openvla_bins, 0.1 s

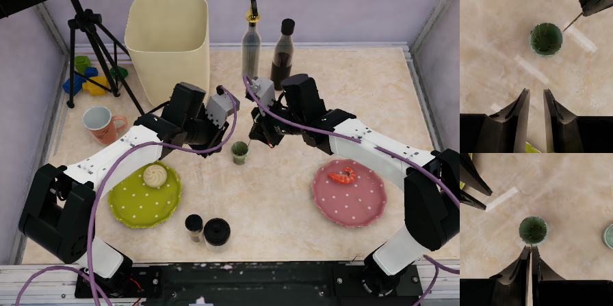R 56 -49 938, -72 -5 69, 52 -69 50, 1. L -33 -21 950, 57 0 82, 63 64 -44, 13. Camera 953, -1 -48 -88

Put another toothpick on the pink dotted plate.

140 133 124 125 137 130 0 132 127 132 130 135 128 38
